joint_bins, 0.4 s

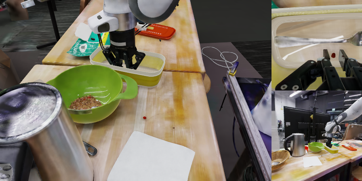R joints 22 3 -23 -127 2 128 -74, 527 -7 18, -3 0 -100, -95 31 3, 24. Camera 456 563 439, 5 -76 -65, -100 -6 0

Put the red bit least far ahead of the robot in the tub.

128 128 128 128 127 128 129 68
